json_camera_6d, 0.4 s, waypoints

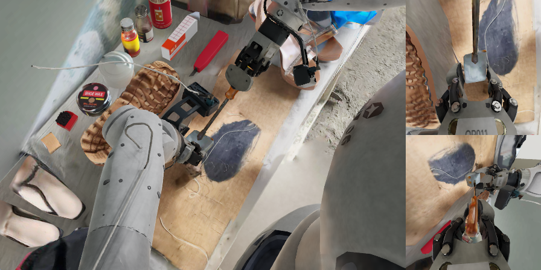R 69 -100 904, -55 80 26, -40 3 -92, 16. L -23 25 937, 34 7 94, 74 60 -31, 53. Camera 869, 0 -45 -89
{"right": {"position": [0.069, -0.100, 0.904], "rotation": [0.735, 0.605, -0.305, -0.401, 0.025, -0.916], "gripper": 0.016}, "left": {"position": [-0.023, 0.025, 0.937], "rotation": [0.588, -0.794, -0.155, 0.736, 0.604, -0.305], "gripper": 0.053}}

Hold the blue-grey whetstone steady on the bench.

{"right": {"position": [0.072, -0.099, 0.909], "rotation": [0.736, 0.602, -0.310, -0.409, 0.031, -0.912], "gripper": 0.000}, "left": {"position": [-0.023, 0.026, 0.937], "rotation": [0.591, -0.793, -0.152, 0.733, 0.606, -0.309], "gripper": 0.013}}
